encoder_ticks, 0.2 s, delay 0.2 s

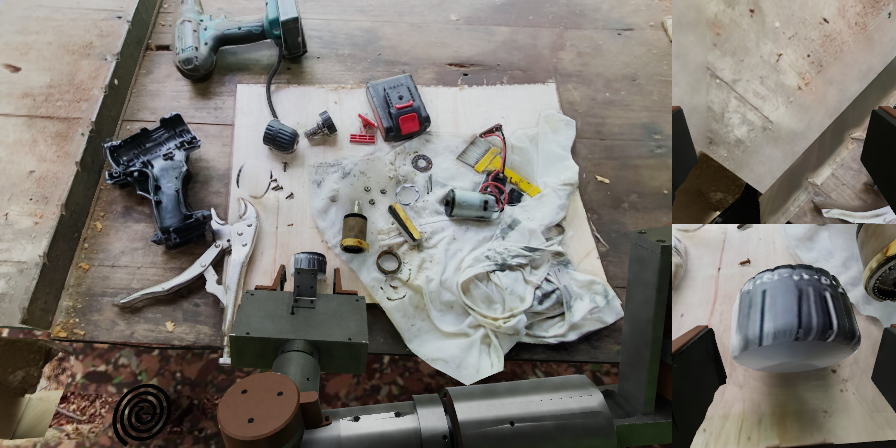R joints -48 106 5 -66 -9 93 99, 394 1 36, 76 -6 -65, -9 -100 -1, 66. L joints -115 -108 74 -120 24 121 -26, 459 443 165, 28 0 -96, 62 -77 18, 72. Camera 226 -21 599, 40 -3 -91, -4 -100 2
1501,3258,2107,1302,1946,3106,3176,66,745,824,2896,685,2324,3422,1756,72

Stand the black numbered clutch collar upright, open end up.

1541,3211,2205,1251,2094,3097,3085,65,745,824,2896,685,2324,3422,1756,72
